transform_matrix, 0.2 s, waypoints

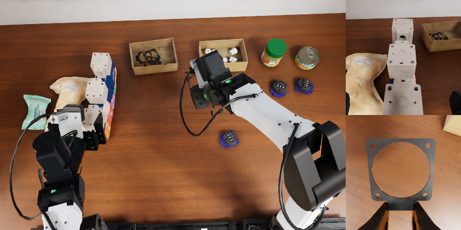R 396 -51 105, 40 20 -90, 35 -94 -5, 22. L 303 275 183, 91 -5 -42, -5 -100 0, 88. Camera 19 37 900, 36 0 -93, -3 -100 -1
right matrix: 0.847 0.350 0.399 0.396 0.293 -0.935 0.200 -0.051 0.443 -0.052 -0.895 0.105; gripper: 0.022
left matrix: 0.420 -0.051 0.906 0.303 -0.018 -0.999 -0.048 0.275 0.907 0.004 -0.421 0.183; gripper: 0.088

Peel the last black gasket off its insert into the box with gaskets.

right matrix: 0.819 0.339 0.462 0.427 0.263 -0.939 0.222 -0.025 0.509 -0.060 -0.859 0.116; gripper: 0.011
left matrix: 0.421 -0.051 0.906 0.303 -0.017 -0.999 -0.048 0.275 0.907 0.005 -0.421 0.183; gripper: 0.089
